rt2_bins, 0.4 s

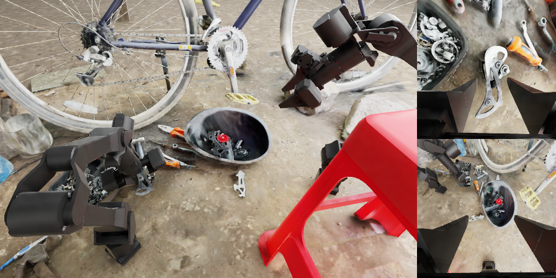R 118 -169 309, 41 54 -74, 79 -61 0, 86. L 192 247 48, 27 -21 -94, 7 -97 23, 56. Camera -340 211 632, 72 -25 -65, -33 -94 0

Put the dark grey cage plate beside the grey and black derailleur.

0 128 128 128 128 128 128 0 127 129 132 128 128 128 94
